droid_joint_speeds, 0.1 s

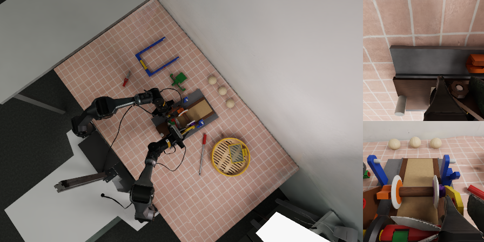R joints 43 113 -62 82 -40 -51, 442 -89 102, 87 -8 -50, -9 -100 0, 25. L joints -21 129 -108 -16 68 -101, 422 69 56, -2 -28 -96, 100 -9 1, 36. Camera 341 -178 1400, 9 11 -99, 78 -63 0

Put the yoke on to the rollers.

[-0.02, -0.17, -0.12, -0.13, 0.28, -0.07, 0.66, 0.01, -0.03, -0.08, 0.01, 0.10, -0.03, 0.64]
